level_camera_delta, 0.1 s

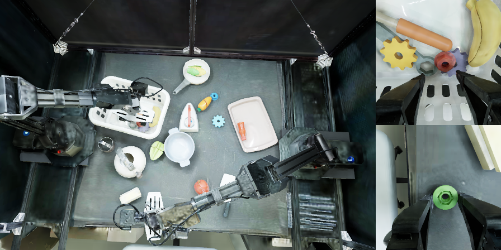R -135 939 -83, -34 94 0, -2 0 100, 31. L -198 910 260, -3 100 0, 97 3 -24, 44. Camera 962, 0 97 26, 100 0 0

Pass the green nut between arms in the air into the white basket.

R511453532493511507489 L506458500501501498501
